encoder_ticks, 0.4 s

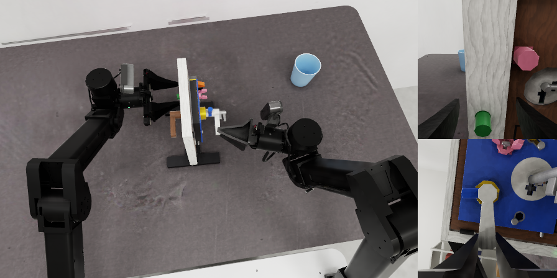R joints 13 114 45 77 -61 88, 381 -63 164, 29 96 6, 15 2 -99, 16. L joints -11 151 110 35 83 4, 528 37 114, -5 -100 -1, -100 5 2, 57. Camera 149 -6 747, 35 -4 -94, -14 -99 -1
2194,3347,2564,2924,1358,3055,16,1923,3765,3303,2451,2991,2096,57

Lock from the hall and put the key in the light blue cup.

2194,3347,2564,2924,1358,3055,0,1927,3761,3302,2458,2996,2103,58
